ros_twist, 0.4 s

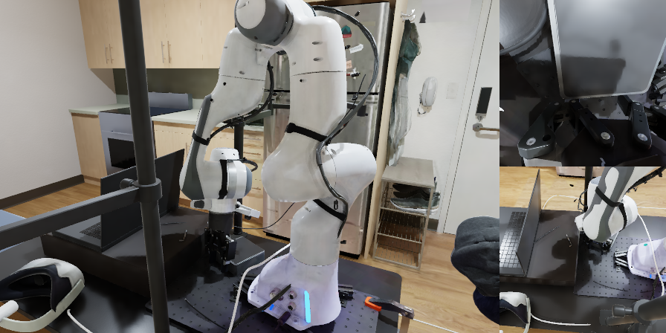R 293 -48 17, -3 20 -98, -89 44 12, 65. Camera -149 623 574, 43 -85 -30, -89 -45 0

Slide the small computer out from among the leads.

twist: {linear: {x: -0.014, y: -0.028, z: 0.003}, angular: {x: 0.01, y: 0.01, z: -0.06}}
gripper: {position: 0.064}
